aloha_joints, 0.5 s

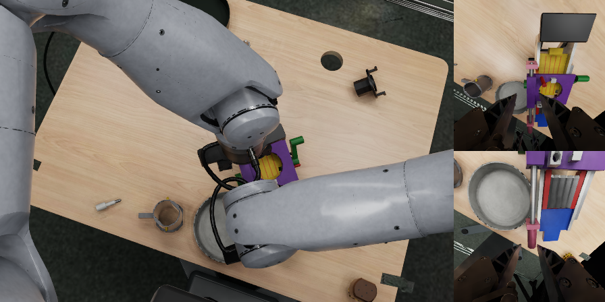R joints -12 -80 -41 -110 149 13 -63, 180 -26 93, -1 -16 -99, 58 -80 12, 27. L joints -12 -73 54 -104 153 -14 35, 303 66 139, -6 -4 -100, 62 -79 -1, 39. Camera 93 23 937, 27 9 -96, 33 -95 0
[-0.212, -1.271, 0.938, -1.822, 2.677, -0.239, 0.607, 0.50, -0.203, -1.404, -0.715, -1.920, 2.604, 0.219, -1.107, 0.35]

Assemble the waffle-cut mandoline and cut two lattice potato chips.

[-0.288, -1.089, 0.954, -2.058, 2.553, -0.488, 0.520, 0.86, -0.088, -1.211, -0.696, -2.136, 2.650, 0.105, -1.141, 0.77]
